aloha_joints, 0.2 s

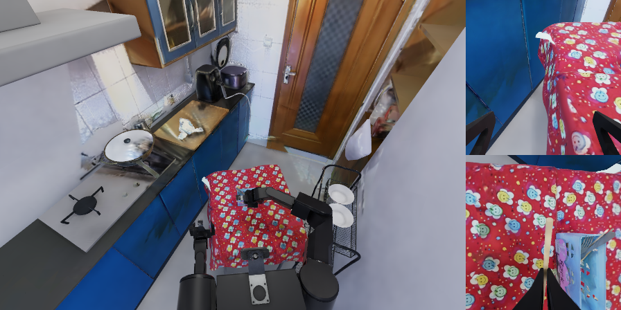R joints -71 27 79 -83 -53 33 55, 505 -27 198, 26 40 -88, 96 -1 28, 3. L joints -5 -6 1 104 6 1 -33, 438 241 97, 92 2 -39, 2 -100 0, 99. Camera -116 79 1253, 70 -4 -71, -7 -100 -1
[-0.082, -0.104, 0.016, 1.820, 0.102, 0.019, -0.570, 0.99, -1.231, 0.475, 1.383, -1.448, -0.925, 0.572, 0.953, 0.03]

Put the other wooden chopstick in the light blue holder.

[-0.078, -0.104, 0.017, 1.826, 0.104, 0.019, -0.579, 0.99, -1.228, 0.489, 1.318, -1.391, -0.957, 0.515, 0.885, 0.00]
